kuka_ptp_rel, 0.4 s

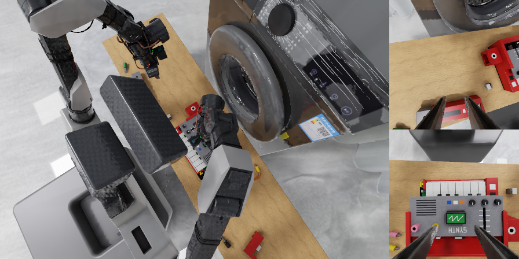R joints 51 130 -111 56 -17 -132, 298 -18 453, -1 0 -100, 0 100 0, 55. L joints -1 89 -48 20 -7 15, 278 308 480, 10 -12 -99, -28 -96 9, 24. Camera 186 -105 1167, 13 19 -97, 83 -56 0

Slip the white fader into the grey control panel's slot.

R: GRIP(55.1)
L: PTP_REL {A1 1.97, A2 0.32, A3 10.56, A4 -14.45, A5 -9.45, A6 14.70}
L: GRIP(30.4)
